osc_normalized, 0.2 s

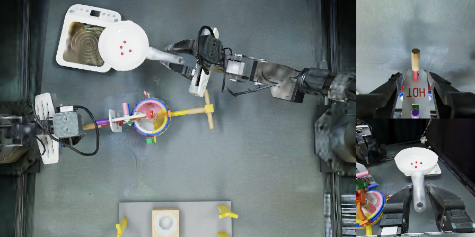R 190 33 152, 25 93 -26, 97 -26 -1, 23. L 29 243 108, 8 -50 -87, 99 15 0, 35. Camera 0 7 849, 7 0 -100, 0 -100 0

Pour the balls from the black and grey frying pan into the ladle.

[-0.109, -0.173, 0.010, 0.001, -0.006, -0.059, 0.73, 0.000, 0.000, 0.000, 0.000, 0.000, 0.000, -0.14]
